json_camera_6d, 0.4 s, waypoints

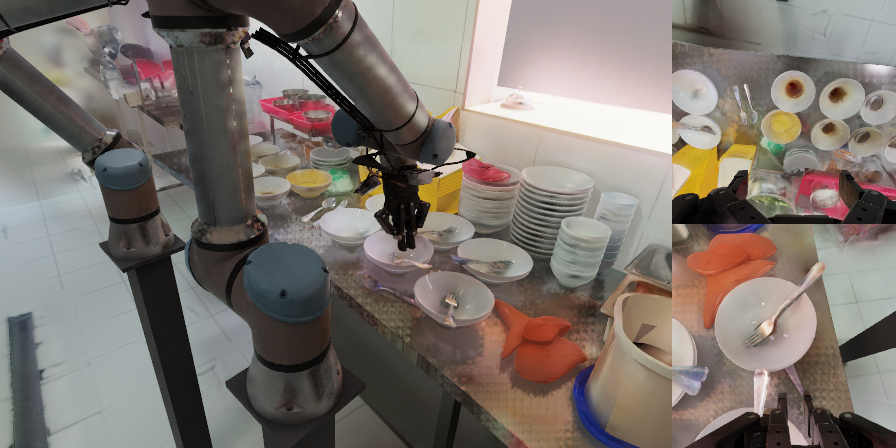R 153 44 913, 13 96 24, -88 22 -42, 18. L -260 -458 1134, 34 62 71, -71 -32 62, 88. Camera 598, 0 -88 -47
{"right": {"position": [0.153, 0.044, 0.913], "rotation": [0.454, 0.159, -0.877, -0.882, 0.221, -0.417], "gripper": 0.018}, "left": {"position": [-0.260, -0.458, 1.134], "rotation": [-0.611, 0.719, -0.333, -0.714, -0.318, 0.624], "gripper": 0.088}}

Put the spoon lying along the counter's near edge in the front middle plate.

{"right": {"position": [0.136, 0.116, 0.930], "rotation": [0.642, 0.463, -0.612, -0.753, 0.229, -0.617], "gripper": 0.018}, "left": {"position": [-0.260, -0.458, 1.134], "rotation": [-0.611, 0.719, -0.333, -0.714, -0.318, 0.624], "gripper": 0.088}}
